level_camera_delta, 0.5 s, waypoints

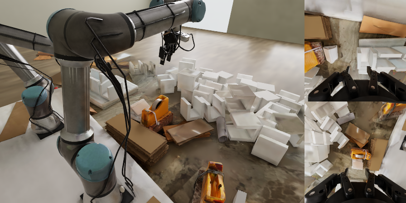R 71 333 928, -17 98 11, -56 0 -83, 62. L -299 475 1110, 25 93 28, -76 1 65, 64. Camera 754, 0 54 84, 100 0 0

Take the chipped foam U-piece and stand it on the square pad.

done
